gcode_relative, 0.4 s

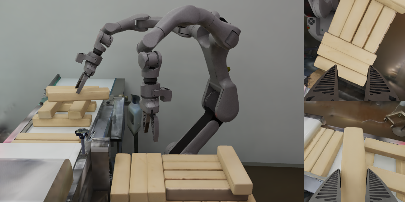R 727 -247 259, 51 -4 -86, -7 -100 0, 76. L 516 426 231, 0 0 -100, -9 100 0, 90. Camera 977 1682 876, -33 -88 -34, -94 35 0

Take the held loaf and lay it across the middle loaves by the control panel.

T1 G91 G1 X20.8 Y-43.1 Z-8.2 A0.4 B-0.4 C-8.0 S71.1
T2 G91 G1 X0.0 Y0.0 Z0.0 A0.0 B0.0 C0.0 S89.2
